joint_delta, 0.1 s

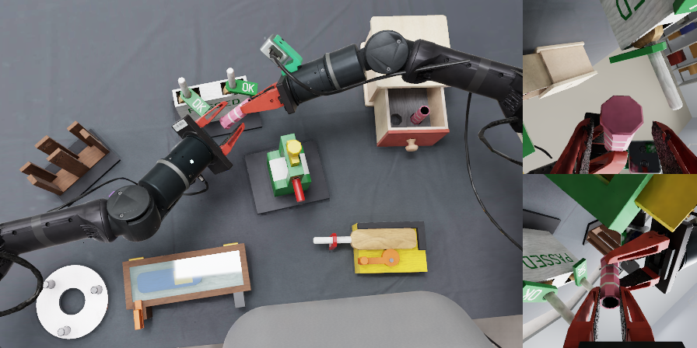R joints 28 158 -97 45 -38 -12, 486 46 202, -8 91 -41, -62 27 73, 20. L joints -15 134 -51 -90 -42 -46, 475 83 192, 69 -64 -35, 72 55 43, 41. Camera 211 64 921, 22 -3 -98, -12 -99 0

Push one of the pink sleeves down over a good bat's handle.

R500500500500500500480 L501506493497506500501
